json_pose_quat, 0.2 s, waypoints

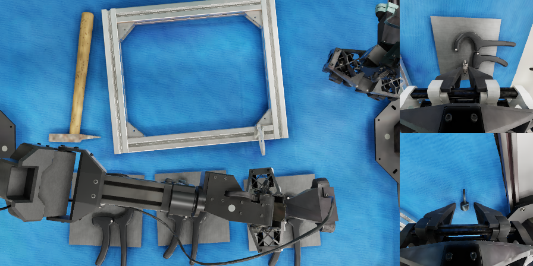R 126 -327 12, 0 -1 -100, -41 -91 1, 44. L -136 -144 39, -16 -22 -96, -98 -6 18, 10. Camera 1 -3 836, 2 -1 -100, -2 -100 1
{"right": {"position": [0.126, -0.327, 0.012], "rotation": [0.003, 0.978, -0.210, 0.000], "gripper": 0.044}, "left": {"position": [-0.136, -0.144, 0.039], "rotation": [0.136, 0.729, -0.671, 0.016], "gripper": 0.010}}

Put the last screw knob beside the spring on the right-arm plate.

{"right": {"position": [0.126, -0.326, 0.013], "rotation": [0.006, 0.978, -0.206, -0.003], "gripper": 0.000}, "left": {"position": [-0.136, -0.141, 0.029], "rotation": [0.139, 0.729, -0.670, 0.019], "gripper": 0.000}}
